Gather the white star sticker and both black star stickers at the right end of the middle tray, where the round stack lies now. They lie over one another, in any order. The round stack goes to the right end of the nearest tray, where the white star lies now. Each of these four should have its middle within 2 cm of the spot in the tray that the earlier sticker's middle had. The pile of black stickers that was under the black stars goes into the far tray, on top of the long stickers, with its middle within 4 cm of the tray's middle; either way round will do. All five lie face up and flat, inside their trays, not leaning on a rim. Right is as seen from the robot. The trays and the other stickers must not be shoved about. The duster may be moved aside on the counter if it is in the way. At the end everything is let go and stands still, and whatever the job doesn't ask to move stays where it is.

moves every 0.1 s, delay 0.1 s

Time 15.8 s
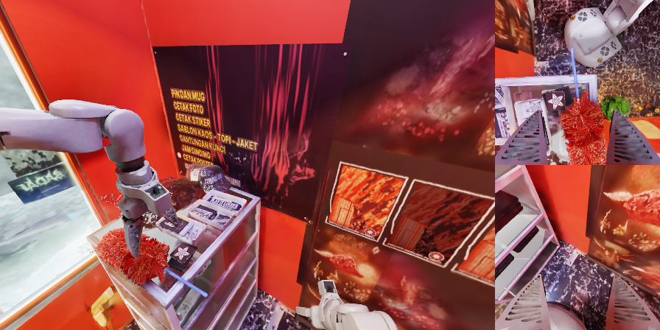C530 R564720349499588548600502498119e553612233 L436622350500600500443500418119e389508285 E500530

B520489501
B520489501
B520489501
B520489501
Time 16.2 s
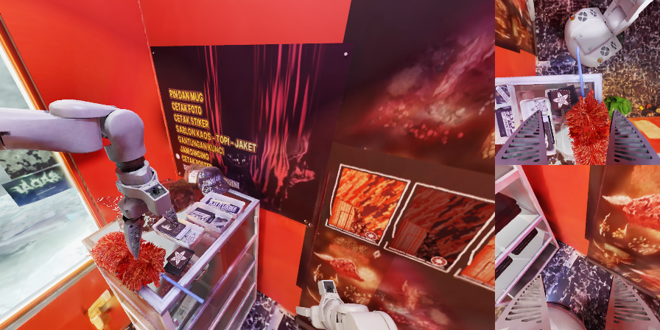C530 R559717344499588548600502498119e548610228 L432620346500600500443500418119e384506281 E500530

B520489501
B520489501
B520490502
B520490502
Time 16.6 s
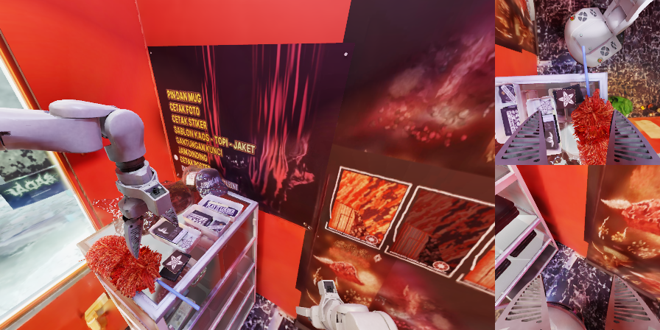C530 R560715345499588548600502498119e549608229 L432618347500600500443500418119e385504282 E500530

B520490501
B520490501
B521489501
B521489501
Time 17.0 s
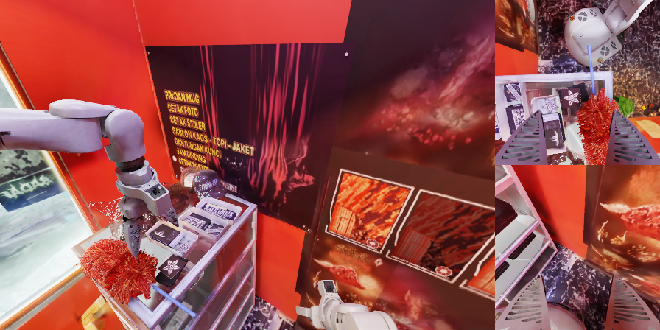C530 R563718347499588548600502499119e553610232 L435621348500600500444500417119e389506282 E500530

B521489501
B520489501
B520489502
B520490502
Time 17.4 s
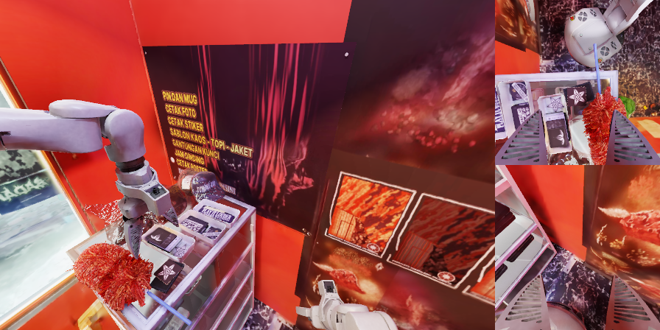C529 R564715349499588548600502498119e553607234 L436617351500600500443500418119e389503285 E500530

B520490501
B520490501
B520489501
B520489501
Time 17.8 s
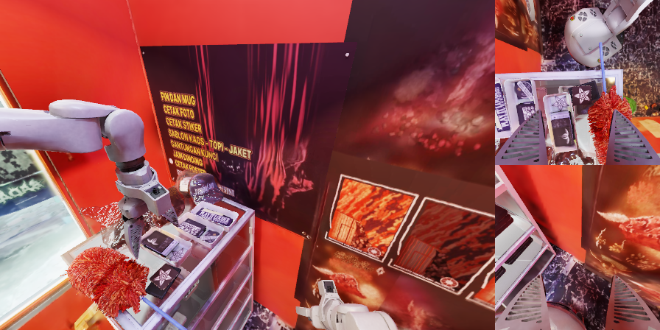C528 R562715348499588548600502498119e551607233 L435617350500600500443500418119e387503285 E500530

B520489501
B520489501
B520489501
B516492501
